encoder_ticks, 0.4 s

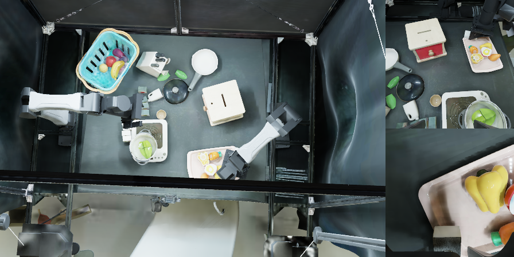R joints 37 95 56 -52 1 -32, -136 -275 31, 3 0 -100, 26 96 0, 58. L joints 1 73 74 -43 1 0, -10 123 242, -3 -75 -67, -100 3 1, 73. Camera -393 -87 2214, 17 0 -99, 1 -100 0
2473,3131,2683,1459,2056,1682,58,2056,2876,2888,1561,2058,2047,73

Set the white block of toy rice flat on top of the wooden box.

2475,3133,2682,1462,2056,1682,18,2056,2876,2888,1561,2058,2047,73
